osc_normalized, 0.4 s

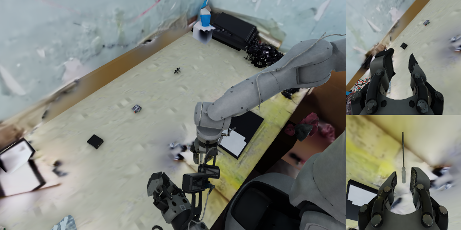R 339 175 36, -10 14 -99, 83 55 0, 26. L 364 372 215, 95 -29 -14, -30 -69 -66, 27. Camera 221 476 754, 39 -43 -81, -75 -66 0

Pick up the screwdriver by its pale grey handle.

[0.002, -0.003, -0.071, -0.060, -0.032, 0.010, 0.57, 0.000, 0.000, 0.000, 0.000, 0.000, 0.000, 0.57]
